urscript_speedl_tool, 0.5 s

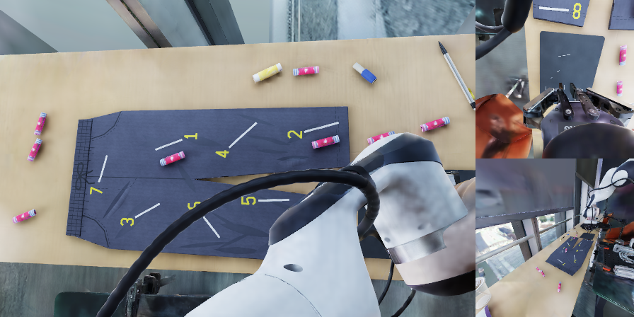R 203 803 34, -1 100 1, -3 -1 100, 20. Camera 850, -17 97 18, 99 17 0

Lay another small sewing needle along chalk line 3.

speedl(in_tool([0.000, -0.001, 0.003, 0.00, 0.00, 0.00]), a=5)
rq_move(195)
